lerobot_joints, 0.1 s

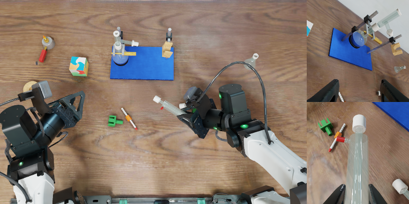R joints 17 79 30 -1 -38 -19, 266 -63 105, 31 73 -61, 81 -54 -23, 24. L joints 20 49 25 -7 43 -25, 287 234 203, 83 -42 -38, -5 -73 68, 44. Camera 31 33 906, 32 -1 -95, -1 -100 1
{"right_j1.pos": 17.4, "right_j2.pos": 79.0, "right_j3.pos": 29.6, "right_j4.pos": -0.8, "right_j5.pos": -37.7, "right_j6.pos": -19.3, "right_grip.pos": 26, "left_j1.pos": 19.5, "left_j2.pos": 49.0, "left_j3.pos": 25.0, "left_j4.pos": -7.1, "left_j5.pos": 43.0, "left_j6.pos": -25.1, "left_grip.pos": 48}

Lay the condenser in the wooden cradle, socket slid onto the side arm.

{"right_j1.pos": 17.9, "right_j2.pos": 80.4, "right_j3.pos": 34.6, "right_j4.pos": -3.2, "right_j5.pos": -45.7, "right_j6.pos": -5.9, "right_grip.pos": 0, "left_j1.pos": 16.5, "left_j2.pos": 51.4, "left_j3.pos": 20.7, "left_j4.pos": 2.4, "left_j5.pos": 51.4, "left_j6.pos": -40.6, "left_grip.pos": 48}
